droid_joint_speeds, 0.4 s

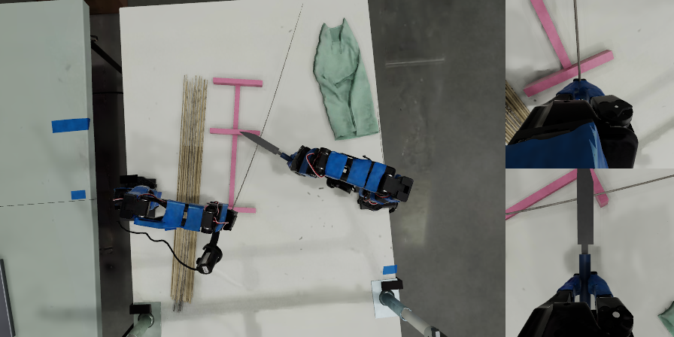R joints 24 0 9 66 -98, 93 -98 74, 9 24 -97, 85 -53 -5, 15. L joints 11 10 -1 67 -9, -56 66 71, -5 -25 -97, -41 -88 25, 2. Camera 27 24 809, 6 -1 -100, -2 -100 1

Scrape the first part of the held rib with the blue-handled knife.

[0.01, -0.17, -0.38, 0.57, 0.17, 1.00, 0.09, -0.17, 0.09, 0.13, 0.23, 1.00]
